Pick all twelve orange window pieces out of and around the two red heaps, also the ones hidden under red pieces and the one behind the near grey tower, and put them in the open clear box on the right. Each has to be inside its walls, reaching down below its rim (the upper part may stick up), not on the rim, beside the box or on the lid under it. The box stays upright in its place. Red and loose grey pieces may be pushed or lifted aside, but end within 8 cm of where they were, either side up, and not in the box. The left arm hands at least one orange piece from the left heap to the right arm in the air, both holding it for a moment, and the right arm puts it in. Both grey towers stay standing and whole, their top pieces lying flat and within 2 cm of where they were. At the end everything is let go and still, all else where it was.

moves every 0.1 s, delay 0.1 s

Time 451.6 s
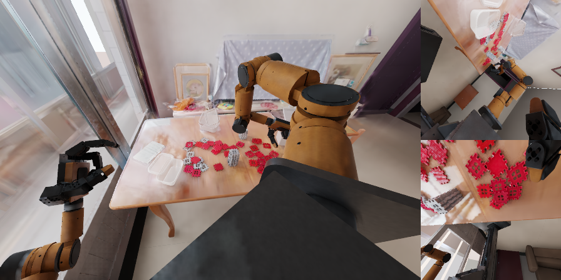C542 R607645394481586452433524570069e540543402 L415590325597498525475490596069e394634202 E462542

R501487501
R500489500
R500495500
hold
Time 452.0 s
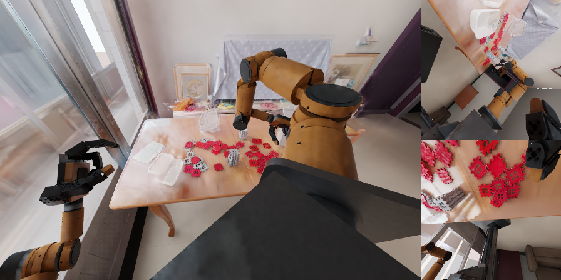C542 R607641395481586452433524570069e541539401 L415590325597498525475490596069e394634202 E462542

hold
hold
R490497506501492501500e490492492
R471489519504478501500e471479474
R466487521505476501500e469476469
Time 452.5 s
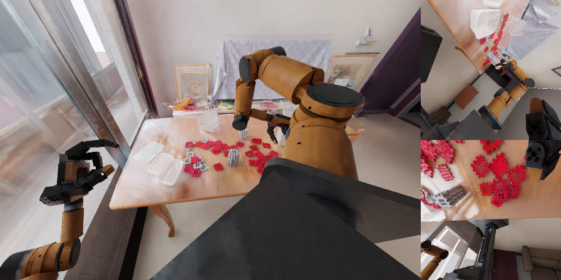C542 R601639399488587452423522559069e538537399 L415590325597498525475490596069e394634202 E462542

R482493510502488501500e485488483
R496498501
hold
hold
